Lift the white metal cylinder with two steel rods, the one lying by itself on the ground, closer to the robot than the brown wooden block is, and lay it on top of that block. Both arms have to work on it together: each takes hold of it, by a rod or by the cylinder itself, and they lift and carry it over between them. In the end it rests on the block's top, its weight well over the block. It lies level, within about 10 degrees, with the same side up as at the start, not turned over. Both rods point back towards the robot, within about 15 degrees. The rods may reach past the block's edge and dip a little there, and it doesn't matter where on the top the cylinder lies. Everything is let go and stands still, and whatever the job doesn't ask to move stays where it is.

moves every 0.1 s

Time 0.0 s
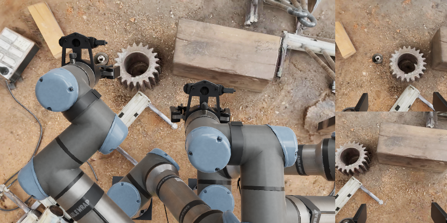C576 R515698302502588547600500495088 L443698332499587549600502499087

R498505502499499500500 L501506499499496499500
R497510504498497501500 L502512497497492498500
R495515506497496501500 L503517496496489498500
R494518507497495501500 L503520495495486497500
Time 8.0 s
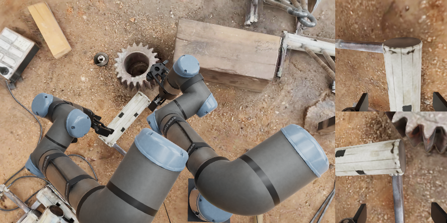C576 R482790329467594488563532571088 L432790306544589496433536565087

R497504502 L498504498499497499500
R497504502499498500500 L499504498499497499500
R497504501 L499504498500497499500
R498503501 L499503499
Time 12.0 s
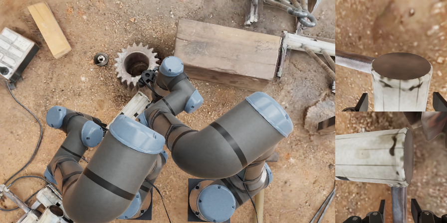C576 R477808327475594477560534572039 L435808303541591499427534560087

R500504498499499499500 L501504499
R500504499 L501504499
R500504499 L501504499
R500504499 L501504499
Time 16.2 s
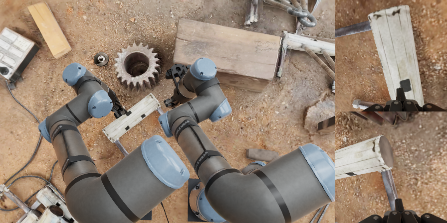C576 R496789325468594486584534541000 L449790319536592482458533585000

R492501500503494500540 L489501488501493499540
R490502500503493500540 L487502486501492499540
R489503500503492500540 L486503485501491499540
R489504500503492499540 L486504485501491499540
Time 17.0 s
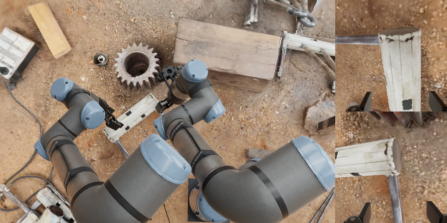C576 R491791325470595488579532552078 L442791313539591489448532579080

R492510500503494500509 L489508488501493499508
R492512500502494500507 L489510489501493499507
R491514500503494500500 L489512488501493499500
R492513500502494500500 L490511489501493499500
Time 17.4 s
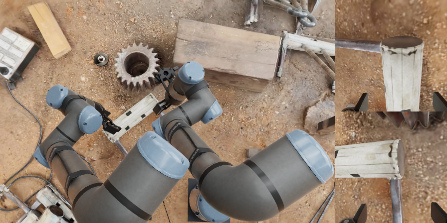C576 R489794325471595488577531556087 L439793310541591492444532576088

R493515499500495498500 L494514491501495501500
R494516498498496497500 L497517493502497502500
R495517497496496496500 L500520495502499503500
R496517498495497495500 L502521495503500503500
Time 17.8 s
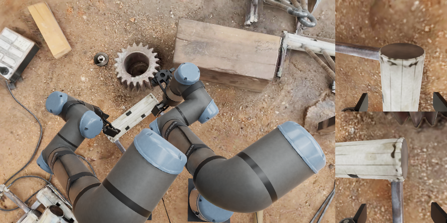C576 R488798324473595486575530559087 L438797308540592495440530574088

R496517497495497495500 L502521496503500503500
R497516498495498495500 L503520496502500503500
R497511498496498496500 L502515497
R497511499496498497460 L502514498501500502500
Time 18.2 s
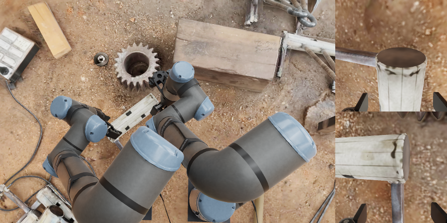C576 R487802323477596481575529560087 L438802307538593497440527575088

R497510499497499497460 L502513498501500502500
R497511499497499498460 L502513498
R498511499497499498490 L503513498501500502500
R498510499497499498466 L503512498
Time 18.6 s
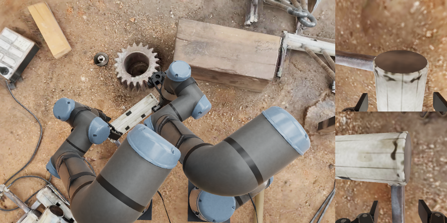C576 R486805323480595479575529560053 L438805307536593497439525575088

R498509499498499498481 L502511498501500502500
R498508499498499498492 L502510498
R498508499498499498492 L502509498
R498507499 L502508498501500501500
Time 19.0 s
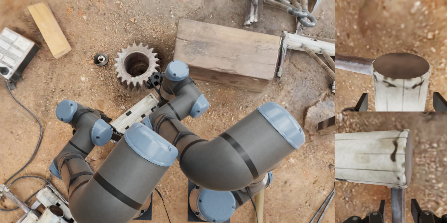C576 R486807322481595476575529560039 L439807306535594498439524576088

R498506499498499498500 L502508499
R498506500 L502507499
R498505500 L502506499
R499505500 L502506499501500501500
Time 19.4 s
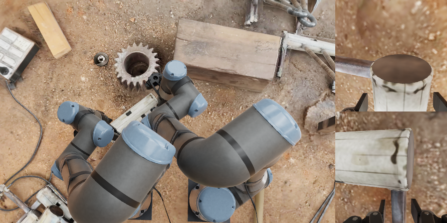C576 R485808322483595475575529560039 L439809306534594499439523576088

R499504500499499499500 L501505499
R499504500 L501505499
R499503501 L501505499
R499503500 L501505499
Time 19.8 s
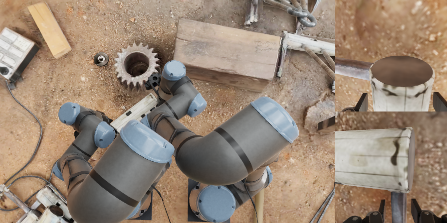C576 R485809322483595474575529560039 L439810306533594499439522576088

R499503501499499499500 L502505499
R499503500 L502505499
R499504501 L502505499501500501500
R499504500499500499500 L502505499
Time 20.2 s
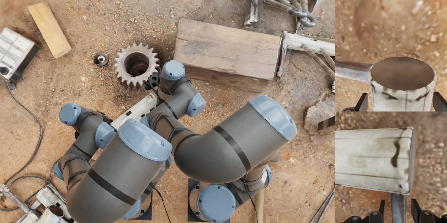C576 R485810321484595473575529560039 L439811306533594500439522576088

R499504500 L501504499
R499503501 L501504499
R499502501 L501503500
L501502500
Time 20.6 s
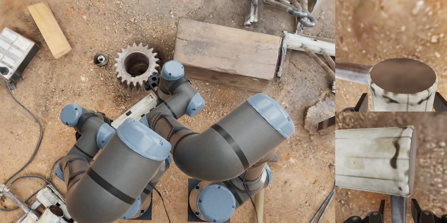C576 R485811321484595473575529560039 L439812305532595500439521576088

hold
hold
hold
R499499501500499500493 L502500501500500500493
R500499501500499500493 L502500501500500500493
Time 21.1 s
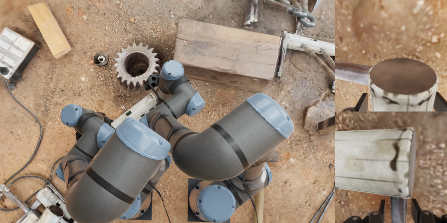C576 R485811322484595473575529560039 L439812305532595500438521576088

R500499500500499500493 L502500501500500500493
R500499499499500500461 L502499501500500500460
R500500499499500500466 L501499501500500500460
R500499499500500500468 L500499500500500500460
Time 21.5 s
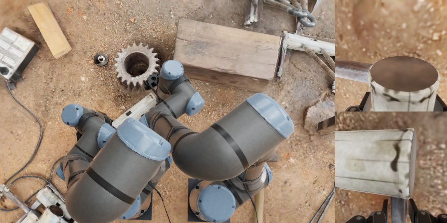C576 R485811322485595472574529560028 L440812306532595500438521576076

R500499500500500500468 L500499500500500500460
R500499500500500500477 L500499500500500500460
R500499500500500500476 L500499500500500500460
R499500500500500500476 L499500500500500500460
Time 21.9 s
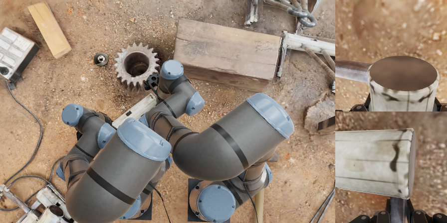C576 R485811322485595472574529560024 L440812306532595500438521576071

hold
R499495499500502500490 L498495502500502500490
R499491497500504500490 L496491504500504500490
R499491497500504500490 L497491504500504500490
R499492498500504500490 L497493503500504500490
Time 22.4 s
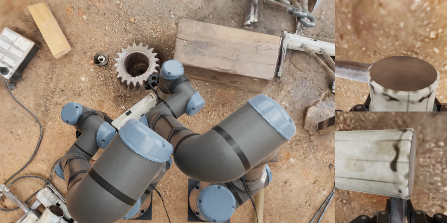C576 R485810321485595472576529558024 L440811306532595499440521577071

R499495498 L498495502
R499497499 L498497501
R499498500 L498498500
hold
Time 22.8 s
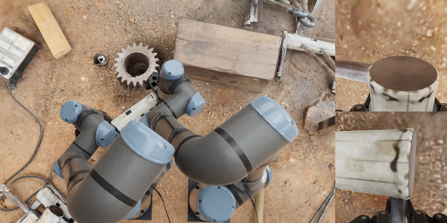C576 R485809321485595472577529557024 L440810307532595499441521578071

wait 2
R501493498501506501490 L498494506500506500490
R502488495501511501490 L497488512500511500490
R506481494501516501490 L500481519500516500490
R509475494501519501490 L503476524500519500490
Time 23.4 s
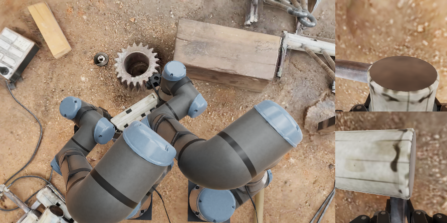C576 R486807320483595474581529551024 L439807309532595496447521582071

R516470497500520501490 L510471529500520500490
R521467499500521501490 L516467532500520500490
R527462503500521500490 L524463536500520500490
R532459506500521500490 L530459539500520500490
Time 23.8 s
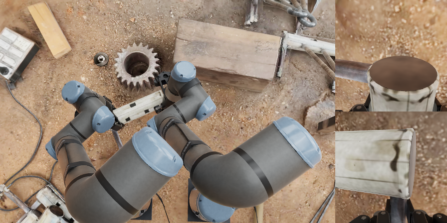C576 R490799320478595477588529537024 L443800316531595491462521590071

R538455510500520500490 L538455542501520500490
R543452512500519500490 L544452544501519500490
R547449517501518501490 L549448546501518500490
R550446520501516501490 L553445547501516500490
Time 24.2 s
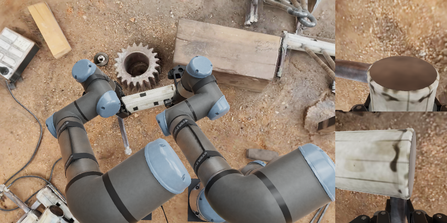C576 R501788322475595481593529523024 L453789327530595486477521595071

R553444523501515501490 L556443547500515500490
R541456519501511500490 L543456536500511500490
R542456520500510500490 L544456535500510500490
R543455523500509500490 L546455536500508500490
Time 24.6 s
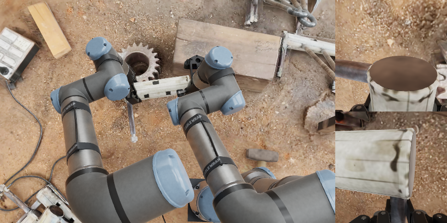C576 R512777327473595483595529513024 L465777336528595483487521597071

R548450527501509500490 L551451540500508500490
R552446531501508500490 L555447543500508500490
R555444533501508500490 L558444545500508500490
R543456526501506500490 L545457535500506500490
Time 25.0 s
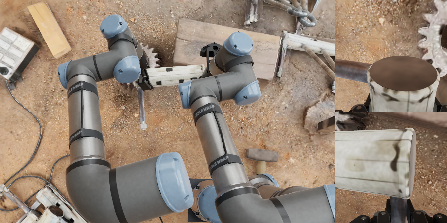C576 R524765334472595485596529506024 L478766346527595481493521597071

R539460525501505501490 L541460532500505500490
R536463523500504501490 L537464530500504500490
R530472522500504501490 L532472527500504500490
R526480520500503500490 L527480525501503500490
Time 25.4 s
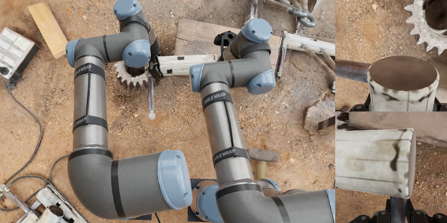C576 R532757338472595486596529503024 L486758353526595480497521598071

R522488518 L523488522
R518494517501502500490 L519494520501502500490
R517497516 L518497519
R516498516501502500490 L517498519500502500490
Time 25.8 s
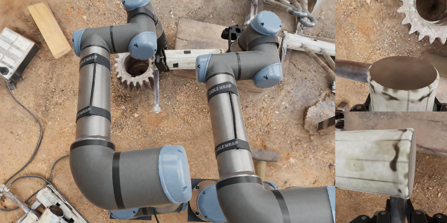C576 R537754342471595487596529501024 L492755358525595480499521598071

R516499516 L517499519
R515499516500503500490 L516499519500502500490
R515500516 L516499519
R515500516 L516499519500502500490
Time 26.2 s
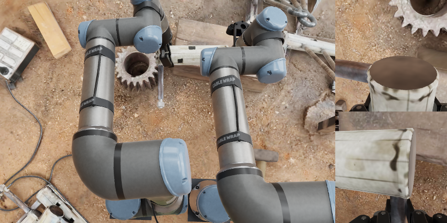C576 R541754346471595487596529500024 L496755362525595479500521598071

R516501516500502501490 L517500519
R516501515501502501490 L517500519500502500490
R516501515501502500490 L517501519
R515502515 L516501519501502499490
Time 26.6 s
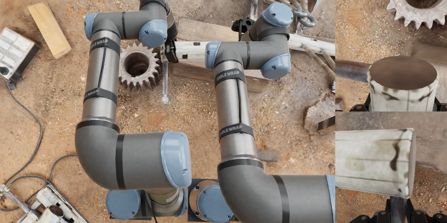C576 R546755350471595488596529498024 L501756366524595479502522598071

R515502516501502500490 L516501519
R515502515 L516501519501502499490
R515503516500503500490 L516502519
R515503516 L516502519500502500490
